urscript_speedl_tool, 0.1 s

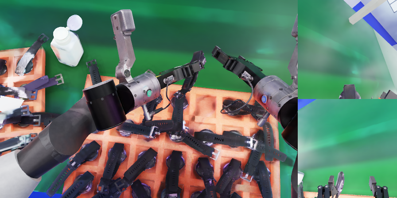R 181 595 327, -28 56 78, 86 50 -5, 64. L 101 642 326, 69 46 56, 64 -75 -17, 19. Camera 769, 0 93 36, 100 0 0

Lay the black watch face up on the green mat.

speedl(in_tool([-0.013, -0.095, 0.032, 0.41, -0.01, 0.64]), a=5) # right
rq_move(23) # right
speedl(in_tool([0.070, 0.002, -0.050, -0.29, 0.06, -0.67]), a=5) # left
rq_move(255) # left
